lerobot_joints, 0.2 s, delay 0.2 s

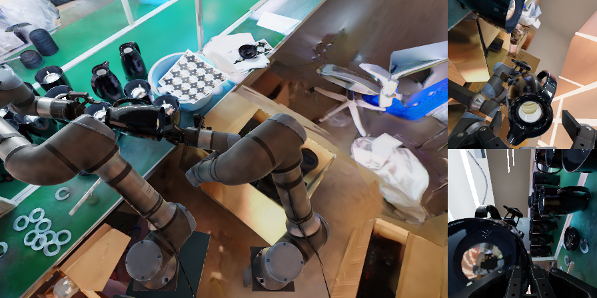R joints -49 -126 -115 61 130 90, 453 234 269, 14 99 0, 1 0 -100, 6. L joints -36 -132 -53 -170 58 60, 488 431 331, -7 -99 -7, 45 -10 89, 88. Camera -100 -11 1082, 51 -2 -86, 1 -100 2
{"right_j1.pos": -48.5, "right_j2.pos": -125.6, "right_j3.pos": -115.0, "right_j4.pos": 60.8, "right_j5.pos": 130.5, "right_j6.pos": 89.6, "right_grip.pos": 7, "left_j1.pos": -35.9, "left_j2.pos": -131.5, "left_j3.pos": -53.3, "left_j4.pos": -170.4, "left_j5.pos": 58.3, "left_j6.pos": 60.0, "left_grip.pos": 100}

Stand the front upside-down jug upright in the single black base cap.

{"right_j1.pos": -48.5, "right_j2.pos": -125.7, "right_j3.pos": -115.0, "right_j4.pos": 60.9, "right_j5.pos": 130.5, "right_j6.pos": 89.7, "right_grip.pos": 0, "left_j1.pos": -36.1, "left_j2.pos": -130.9, "left_j3.pos": -54.9, "left_j4.pos": -170.1, "left_j5.pos": 57.9, "left_j6.pos": 61.3, "left_grip.pos": 100}
